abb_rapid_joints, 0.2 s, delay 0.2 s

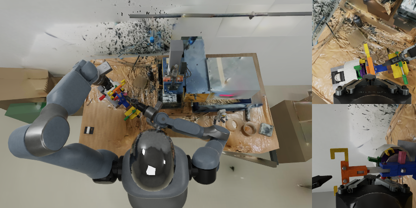R joints -26 62 -39 117 127 20 19, 435 195 255, 59 80 -13, -7 -10 -99, 0. L joints 70 73 -28 -108 -103 22 42, 455 244 357, 25 -14 -96, -84 -53 -14, 0. Camera -16 -15 1283, 36 1 -93, -1 -100 -1
T_ROB_R: MoveAbsJ [-25.9,61.7,-38.8,117.4,126.9,20.3,19.0], vmax, fine, tool0;
T_ROB_R: g_MoveTo 0.0;
T_ROB_L: MoveAbsJ [70.2,73.4,-28.4,-107.6,-103.1,21.8,42.3], vmax, fine, tool0;
T_ROB_L: g_MoveTo 0.0;

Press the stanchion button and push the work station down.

T_ROB_L: MoveAbsJ [71.9,73.1,-30.3,-107.1,-102.3,22.7,41.8], vmax, fine, tool0;
